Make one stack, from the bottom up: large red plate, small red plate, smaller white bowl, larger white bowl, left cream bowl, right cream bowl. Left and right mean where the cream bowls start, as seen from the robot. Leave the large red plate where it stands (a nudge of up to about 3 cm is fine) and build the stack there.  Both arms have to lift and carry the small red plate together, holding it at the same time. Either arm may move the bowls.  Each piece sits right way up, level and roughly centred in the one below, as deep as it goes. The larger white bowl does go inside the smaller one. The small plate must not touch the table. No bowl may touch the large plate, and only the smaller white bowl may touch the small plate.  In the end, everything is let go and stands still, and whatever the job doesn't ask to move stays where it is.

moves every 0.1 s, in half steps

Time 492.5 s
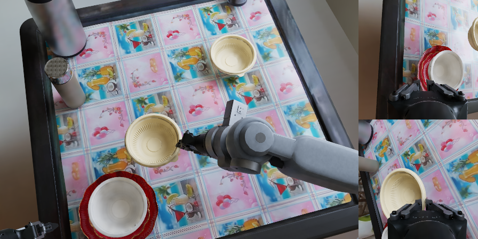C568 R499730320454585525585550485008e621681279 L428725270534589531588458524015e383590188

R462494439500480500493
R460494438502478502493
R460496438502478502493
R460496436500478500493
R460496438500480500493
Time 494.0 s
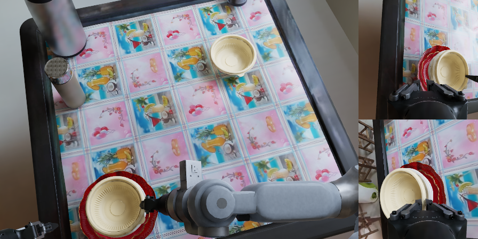C568 R476739284448585513586551507008e605692280 L428725270534589531588458524015e383590188

R504526503
R502512502
R502506500
R500500498500500500514
R500498500500500500511
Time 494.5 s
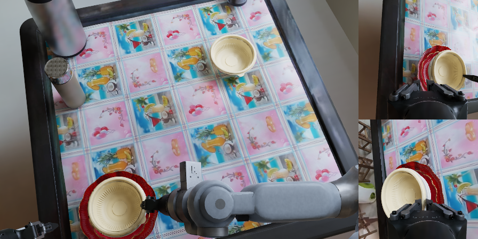C568 R477741285449585514586551507013e605692280 L428725270534589531588458524015e383590188

R500496500500500500508
R500496500
R508476501500500500517
R518458503500500500517
R523440506502500502512
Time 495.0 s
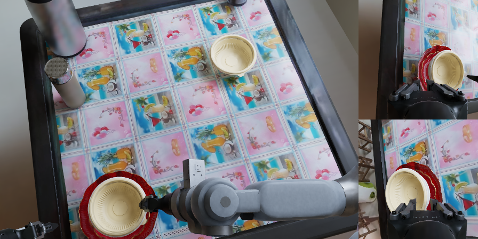C568 R479736284449585513586550507032e607690281 L428725270534589531588458524015e383590188

R528436505
R515456505e513478519
R503482505e504488515
hold
hold
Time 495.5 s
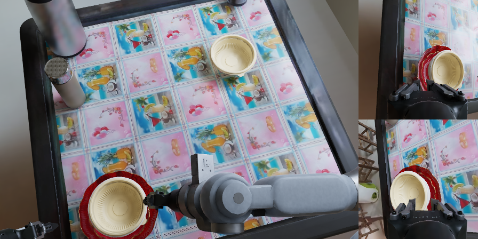C568 R482730285449585514586551507033e609687284 L428725270534589531588458524015e383590188

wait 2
R508500512500504500500
R518500523500506500500
R531502544500510500500
R539504554500512500500
R544506560500514500500
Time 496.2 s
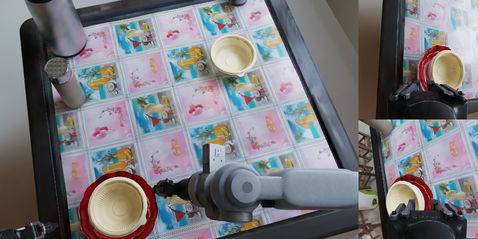C568 R488730294449584517586551501033e616682282 L428725270534589531588458524015e383590188

R544508560498514498500
R544508560500514498500
R544504562500514500500
R546506561500512500500
R546508563500514498500
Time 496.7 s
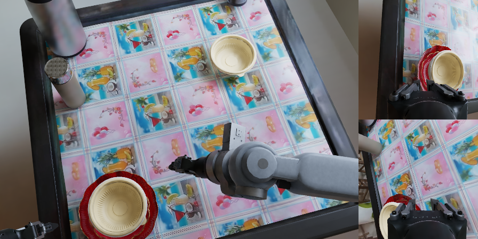C568 R499731308452585522585551491033e625675279 L428725270534589531588458524015e383590188

R546508561500514498500
R544506562500514500500
R546508563500514500500
R546508561500514498500
R547508559498514498500
